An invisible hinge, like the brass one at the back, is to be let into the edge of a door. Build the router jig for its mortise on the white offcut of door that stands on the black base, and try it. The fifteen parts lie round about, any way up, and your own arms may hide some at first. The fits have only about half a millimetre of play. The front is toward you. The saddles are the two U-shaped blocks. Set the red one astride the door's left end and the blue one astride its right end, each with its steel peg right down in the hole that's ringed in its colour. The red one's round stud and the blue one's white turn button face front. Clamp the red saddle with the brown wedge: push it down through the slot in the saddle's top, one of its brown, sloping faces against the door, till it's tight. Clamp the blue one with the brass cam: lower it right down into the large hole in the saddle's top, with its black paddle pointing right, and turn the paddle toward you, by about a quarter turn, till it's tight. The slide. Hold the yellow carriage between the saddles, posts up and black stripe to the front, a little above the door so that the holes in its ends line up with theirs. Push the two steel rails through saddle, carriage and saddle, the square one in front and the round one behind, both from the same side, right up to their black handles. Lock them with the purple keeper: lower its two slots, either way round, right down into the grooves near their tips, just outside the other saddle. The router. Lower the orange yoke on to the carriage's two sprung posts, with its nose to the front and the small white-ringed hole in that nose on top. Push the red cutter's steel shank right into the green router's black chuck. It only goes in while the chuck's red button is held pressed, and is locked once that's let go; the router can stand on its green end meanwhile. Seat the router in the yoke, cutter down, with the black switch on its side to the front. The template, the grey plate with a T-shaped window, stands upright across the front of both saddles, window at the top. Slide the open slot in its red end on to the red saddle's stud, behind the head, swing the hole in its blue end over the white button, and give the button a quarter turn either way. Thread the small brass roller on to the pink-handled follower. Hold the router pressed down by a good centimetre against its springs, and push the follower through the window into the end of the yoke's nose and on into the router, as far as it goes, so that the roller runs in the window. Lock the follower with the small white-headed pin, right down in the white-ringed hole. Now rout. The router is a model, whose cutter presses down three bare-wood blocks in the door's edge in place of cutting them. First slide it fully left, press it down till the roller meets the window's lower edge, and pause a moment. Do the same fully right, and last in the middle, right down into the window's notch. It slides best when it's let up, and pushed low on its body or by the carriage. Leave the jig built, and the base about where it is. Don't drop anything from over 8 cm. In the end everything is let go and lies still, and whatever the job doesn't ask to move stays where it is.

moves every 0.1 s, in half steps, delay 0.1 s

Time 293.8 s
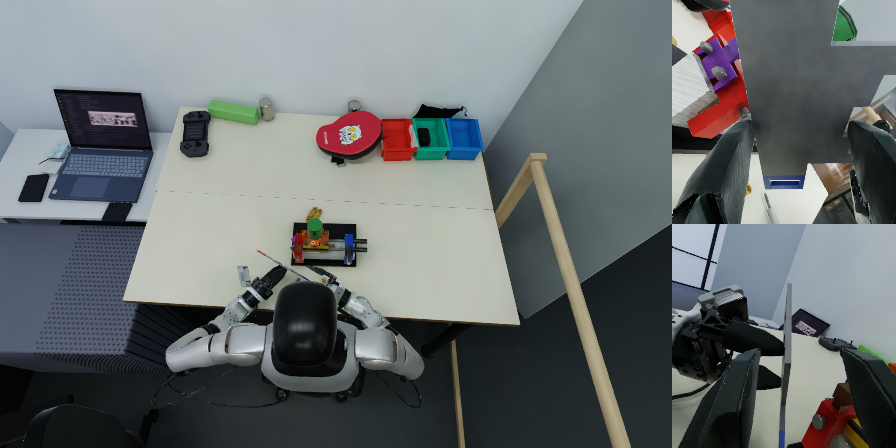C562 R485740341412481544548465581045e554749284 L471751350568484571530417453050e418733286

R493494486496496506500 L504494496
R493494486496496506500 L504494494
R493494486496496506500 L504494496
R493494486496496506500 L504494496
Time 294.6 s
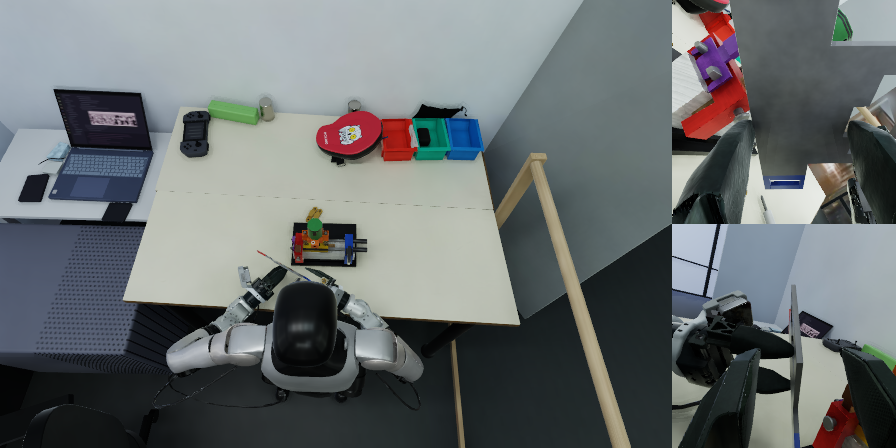C562 R484740339412479543548469582045e554749283 L471750349568483571529417452050e418733285

hold
hold
hold
R486498507500500498474
R475494513500500498474
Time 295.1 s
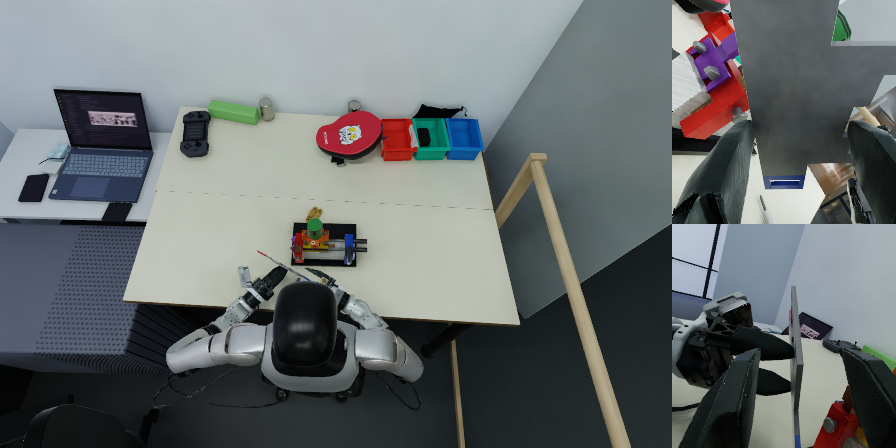C562 R484739339413478543548469582039e553749283 L471750349568482571529417452050e418733285

R471494515500500498485
R475500513
R480502511
R486504509
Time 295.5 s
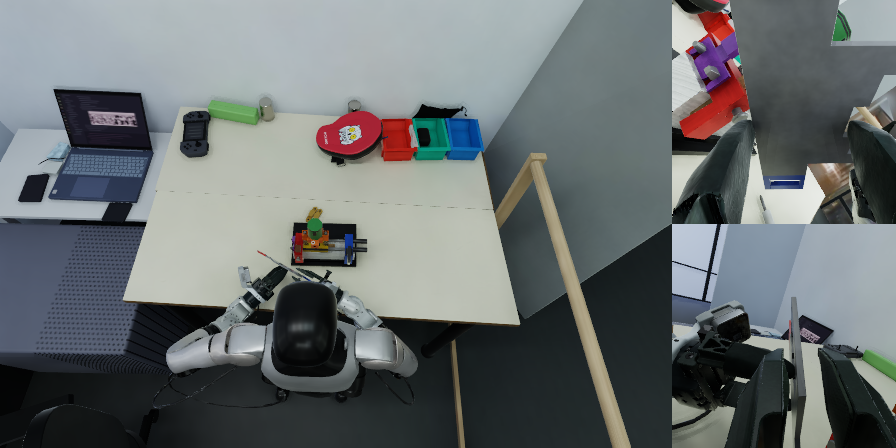C562 R480738341413477543548469582019e551751286 L471750349569482571529417452050e418733285

R488504509
R486502509
R484500509
R484502509
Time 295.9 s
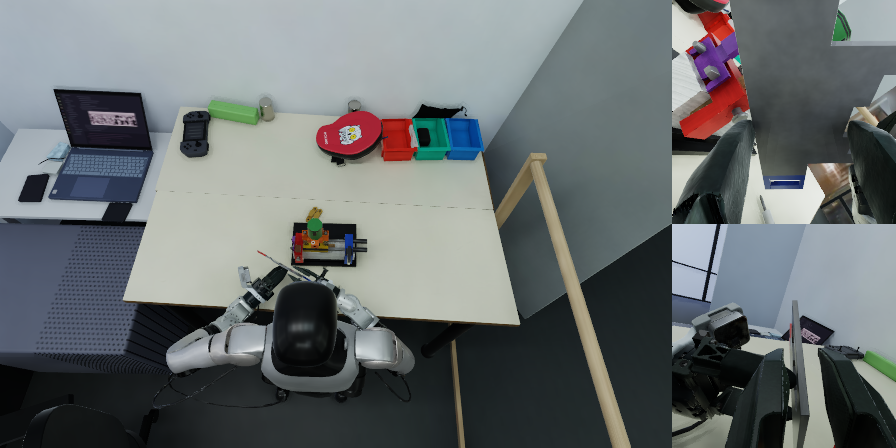C562 R477737342413477543548469582019e549752288 L471750349569482571529417452050e418733285

R490504506
R494504504
R498504504
R498504504
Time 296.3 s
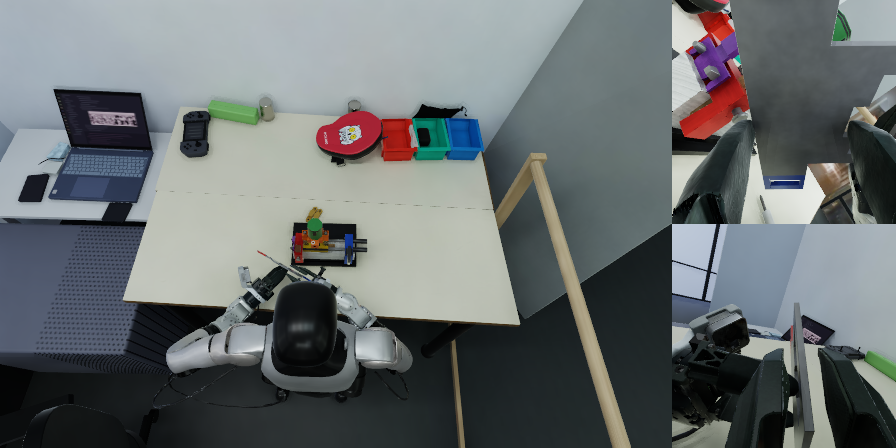C562 R475737343413478543548469582019e548752289 L471750349569482571529417452050e418733285

R498502502
R498502502
hold
R500502502500500498482
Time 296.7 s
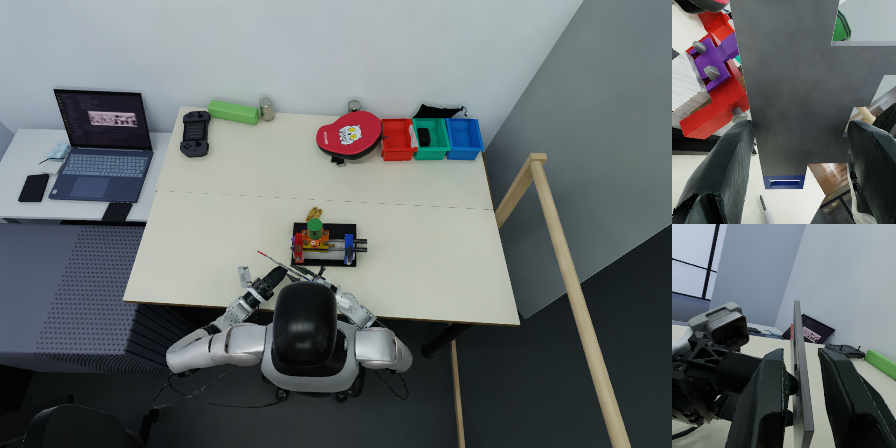C562 R475737343412478543548469582019e548752289 L471750349569482571529417452050e418733285

R500502500498500498482
R500500500498500500494
hold
hold
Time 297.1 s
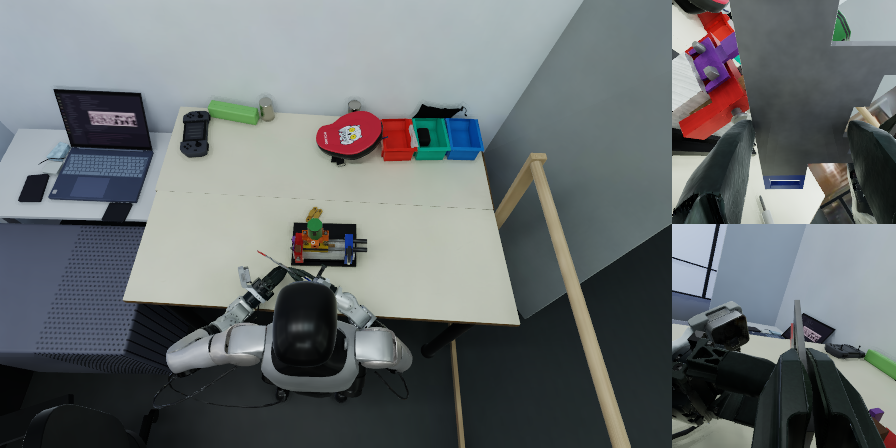C562 R475737343412479543548469582004e548752289 L471750349568482571528417452050e418733285

hold
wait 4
L500502500500500500514
L500500500500500500509
L500500500500500500507
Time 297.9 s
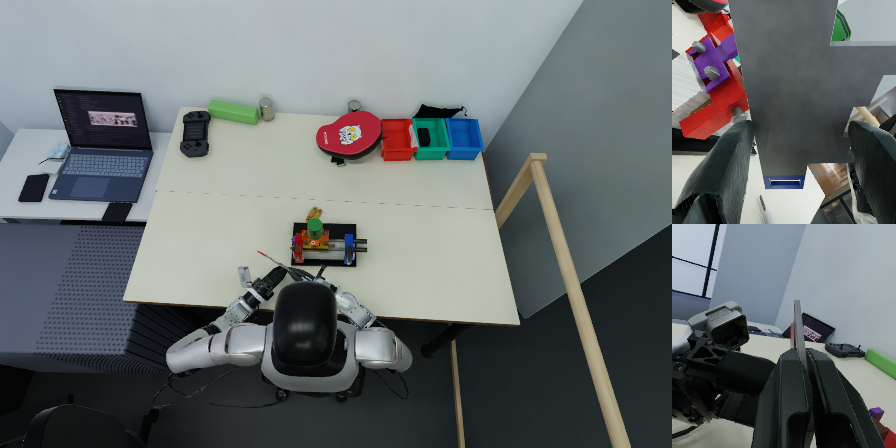C562 R475738343412480544548469582004e548752289 L471750349568482571529417452055e418733285

R500496498
hold
hold
hold
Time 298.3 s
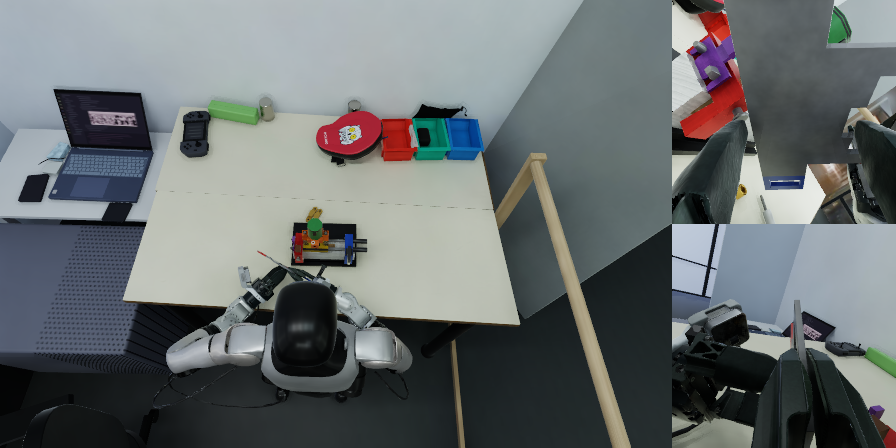C562 R475738343412480544548469582004e548752289 L471750349568482571529417452059e418733285

hold
hold
L485504487
L473508475
L469506475
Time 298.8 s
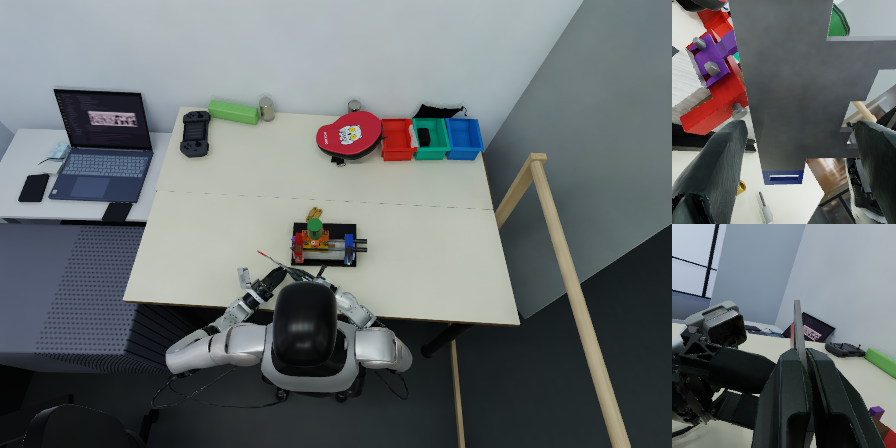C562 R475737343412479543548469582004e548752289 L471751347569483570528417452059e418733285

R504492502 L479506479502498506500
R508488504 L489510480504498510500
R510484504 L495512482505498512500e505504474
R508486504 L497510484504500510500e507506476
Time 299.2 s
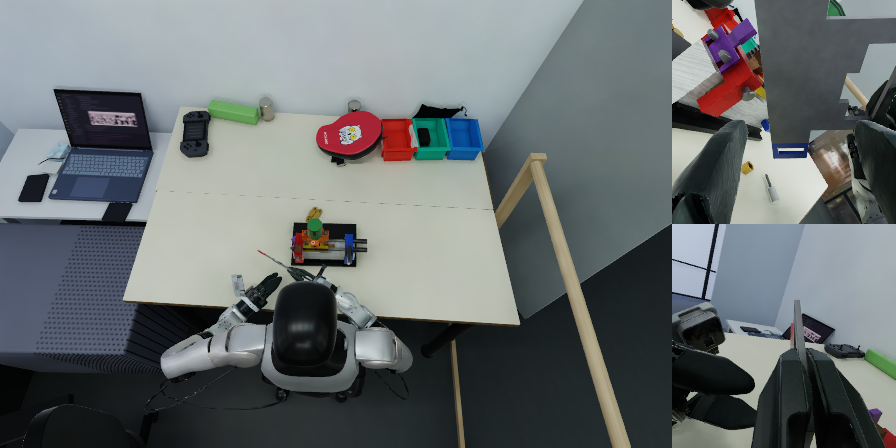C562 R476736343413479544548470582004e548752289 L467752343569485571531418452059e417730281

R506486504 L497510486504500510500
R506486504 L497508488504500510500
R508488504 L497510486504498510500
R508488504 L495510486502498510500
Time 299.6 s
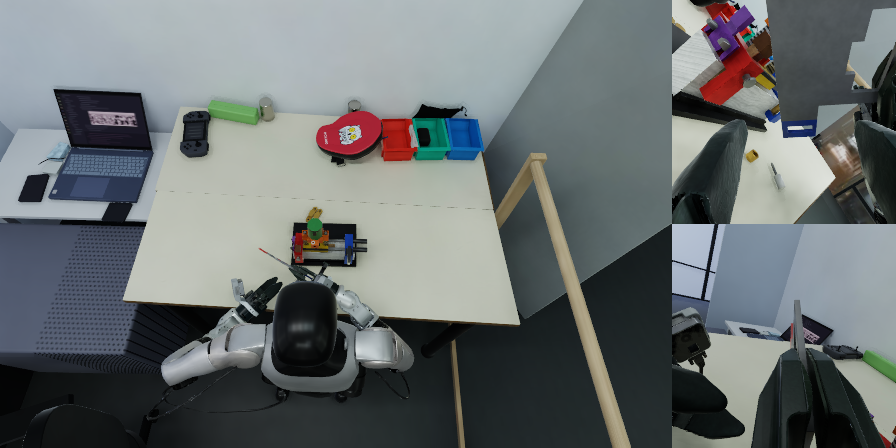C562 R477734344413479544548470582004e549752289 L467754340570487570535421450059e418731278

R506492504 L498506492502498506500
R502494502 L498504496
hold
hold
